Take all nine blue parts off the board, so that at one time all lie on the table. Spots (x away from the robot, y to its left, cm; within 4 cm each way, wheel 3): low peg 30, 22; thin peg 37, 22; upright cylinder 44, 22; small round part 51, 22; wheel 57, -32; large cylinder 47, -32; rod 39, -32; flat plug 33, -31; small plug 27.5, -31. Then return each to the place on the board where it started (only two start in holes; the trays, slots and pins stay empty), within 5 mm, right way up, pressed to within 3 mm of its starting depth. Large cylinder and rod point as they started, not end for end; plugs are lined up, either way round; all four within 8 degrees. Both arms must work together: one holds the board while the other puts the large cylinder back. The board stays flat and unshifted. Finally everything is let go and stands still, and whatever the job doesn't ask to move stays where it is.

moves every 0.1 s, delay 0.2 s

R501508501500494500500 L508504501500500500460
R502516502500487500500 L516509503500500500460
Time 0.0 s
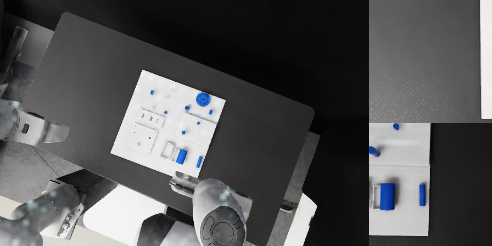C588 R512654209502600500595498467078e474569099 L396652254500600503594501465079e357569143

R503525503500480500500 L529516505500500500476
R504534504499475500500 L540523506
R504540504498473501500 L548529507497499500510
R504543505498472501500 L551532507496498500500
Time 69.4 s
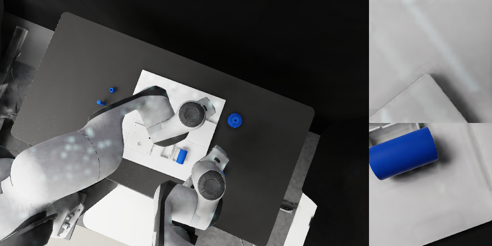C588 R511705214499600500563500577076e492564148 L498711259499600502585500553011e415591214

R481498521499480500500 L438491490498491498490
R483498521500481500500 L437491490497491498490
R484499520500483500500 L437491491497491498490
R485499519499484500500 L438492491498491498490
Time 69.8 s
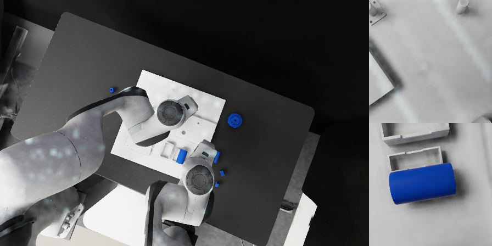C588 R504704217499600500550500586076e490564148 L485712260499600502582500557011e410585213

R491501516499489500500 L437492491498492498490
R496502513499493500500 L437492491498492498490
R500503511499496500500 L438492490498493498490
R502503510499497500500 L438492491498492498490
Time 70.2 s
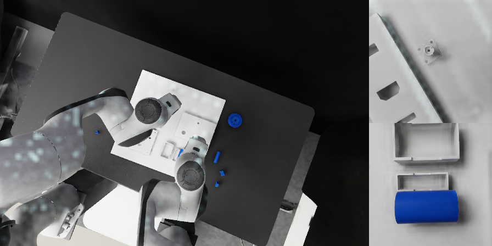C588 R499703220500600500538500593076e489564148 L471712261499600502578500563011e403581212

R502503510499497500500 L438492490499492498490
R502503510499497500500 L439492490499492498490
R502504509 L439492490499493498490
R503505506 L438492490499492498490
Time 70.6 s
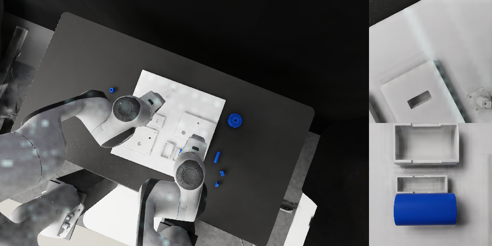C588 R498702221500600500536500593076e489564148 L455712262499600501573500568011e397576210

R503507504 L440492490499492498490
R504507502 L439493489499492498490
R503505501 L439493489499492498490
R502503500 L441493489499493498490
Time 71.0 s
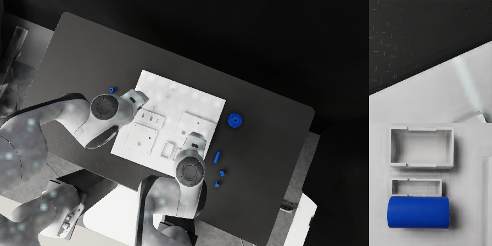C588 R498702223499600500534501594076e489564150 L440712263499600501569500572011e392573208

L441496489499492498490
L441498489500492498490
R500498500 L443500488500492498490
R500498500 L450507488500493498490
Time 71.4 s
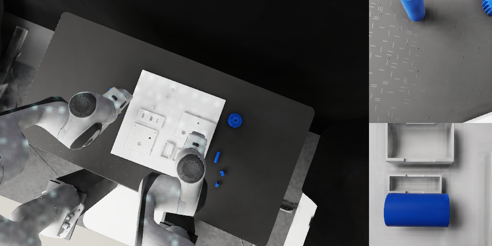C588 R499704223500600498534502594076e488565152 L426712264499600500565501576011e387571207

R500498500 L459511487500493498490
R500498500 L468513487500494498490
R499498499 L475515488499494499490
R499498499 L479515489499495499490
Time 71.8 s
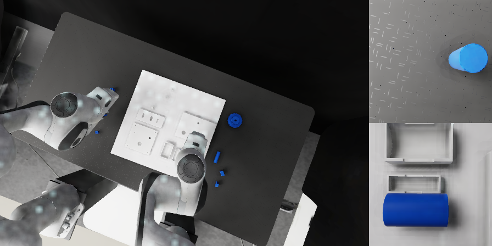C588 R499704223500600498534502594076e488565152 L414714264499600501561500579011e383571208

R499498498 L484516490499496499490
R499498498 L488515490499497499490
R499498498 L490515489
R499498498 L491511490
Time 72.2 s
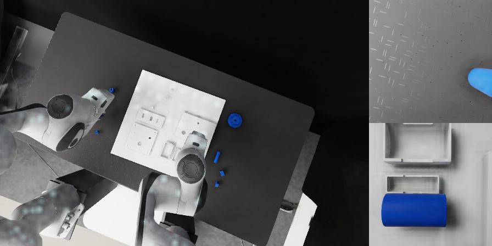C588 R499704223500600499534501594076e488565152 L410717264499600501559500581011e383572210

R499498498 L492508491
R499498498 L492505492
R499498498 L493503493
R499499498 L493502493
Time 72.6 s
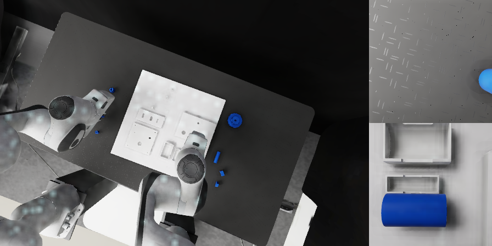C588 R499704223500600499534501594076e488565152 L409721263499600501559500581011e384574213

R499499498 L493502493
L493502493
L494502493
L495501495
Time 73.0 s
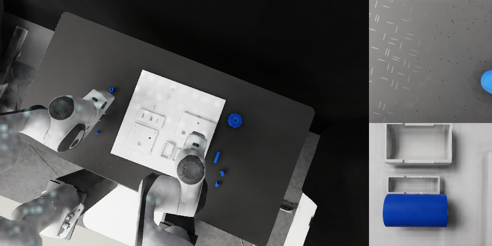C588 R499703223500600499534501594076e488565151 L409721263499600500558500581011e384574213

L498503496
L500505497
L501507498
L501506499
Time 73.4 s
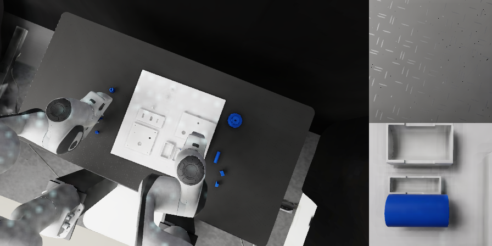C588 R499703223499600499534501594076e488564151 L407722261500600500557500582011e384574213

L502505500
L502502501
L502501501
L502501501
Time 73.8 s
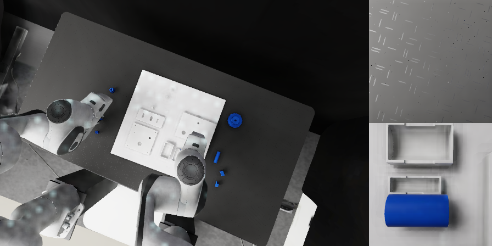C588 R499703223499600499534501594076e488564151 L407723260500600500557500582011e384574214

L502501501
L502501501
L502501501
L502501501
L502501501
L502501501
L502501501
L502501501
L502501501
R497505501 L502499501500500500523
R493510502 L501497501500500500523
R488516503 L501497500500500500522
R485521504 L500497500
R485526505 L499497500
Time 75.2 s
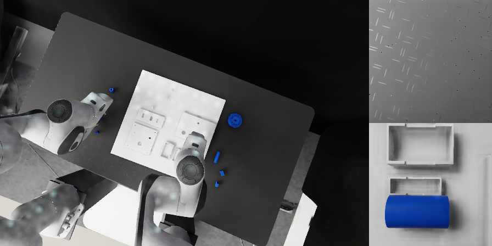C588 R498703223499600499534501594076e488565151 L407723261500600500557500582034e384575214

R486530505 L499497500
R490532505 L498489499
R492533506 L498481497
R496532507 L497471497
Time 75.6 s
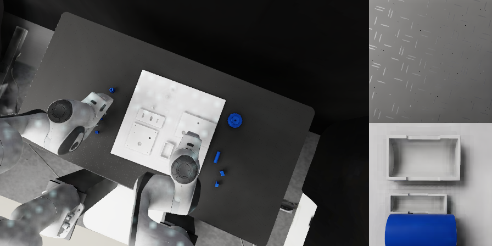C588 R494708223499600500535500594076e486566156 L407723261500600500557500582035e384574214

R498531508500501499500 L497462496
R501531507 L495460496500507500500
R502531506 L493463494500513500500
R503527503 L491468491501519500500
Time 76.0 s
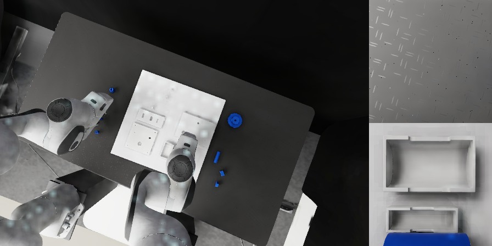C588 R492714222499600500535500594076e484569164 L408720261500600500558500582035e383573211

R503524501 L489473487501522500500
R502518502 L489477485500524500525
R502513504 L489479483500525501525
R502509505 L488480482500525501515
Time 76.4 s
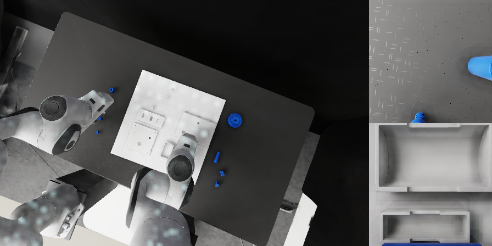C588 R492720221500600500535500594076e484572170 L408713261501600500572499569040e380569205

R502507506 L488480482501525501500
R501507506 L487481481501525501500
R501506504 L487483480501525501500
R500505502 L487484479501525501500
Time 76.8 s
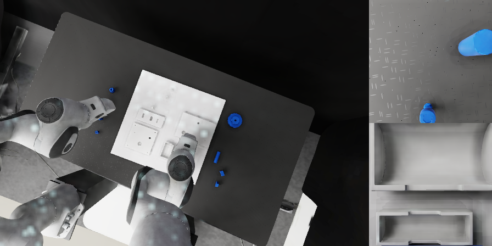C588 R492721222499600500535500594076e484573172 L408711259501600499588499547061e379568201

R500502501 L487486479501525500500
L487487479501525500500
R500498500 L486488479501526501500
R500497499 L487488479501526501500
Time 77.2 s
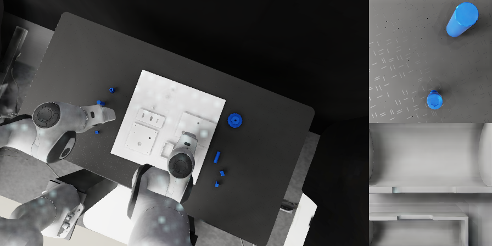C588 R492723223500600500535500594076e484574174 L407710255501600499597499522061e378566198

R500497499 L488488480502525501500
R500497499 L490488483502518500500
R500497499 L490488483502516500500
R500497499 L491488483502517500500
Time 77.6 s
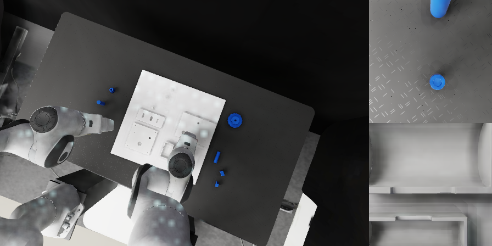C588 R492723223500600500535500594076e484574174 L405709252501600498600499496061e377565195

R500497499 L492489484502516500500
R500497499 L492489483502517500500
R500497499 L493489483502518500500
R500497499 L493490484502514500500
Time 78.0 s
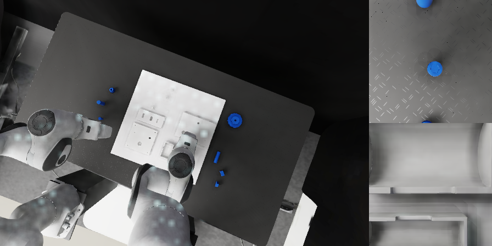C588 R492723223500600500535500594076e484574174 L404709250501600498598499480061e377565193

R500497499 L493490487502508500500
R500498499 L494490489503504500500
R500498498 L494490491503502500500
R500499498 L494490492
